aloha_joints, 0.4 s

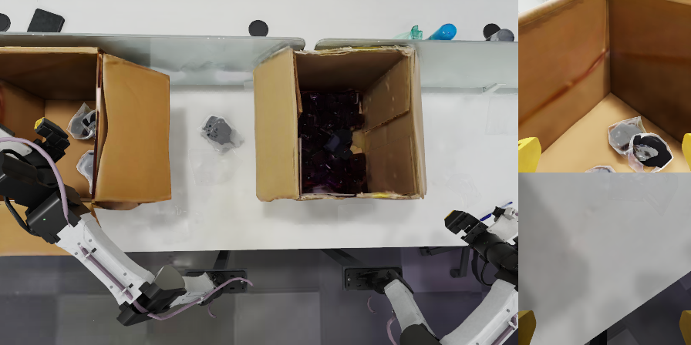R joints -45 70 74 -70 -4 -9, 197 -449 218, 33 -23 -91, -57 -82 0, 93. L joints 43 113 119 -33 0 0, 418 666 334, 65 62 -45, 69 -72 0, 93. Camera 294 172 984, 8 -5 -100, -1 -100 5
[0.756, 1.978, 2.078, -0.574, 0.002, -0.006, 0.99, -0.780, 1.223, 1.288, -1.230, -0.064, -0.152, 0.99]

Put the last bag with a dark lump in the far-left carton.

[0.732, 1.938, 2.146, -0.648, -0.022, -0.034, 1.00, -0.780, 1.223, 1.288, -1.230, -0.064, -0.152, 1.00]
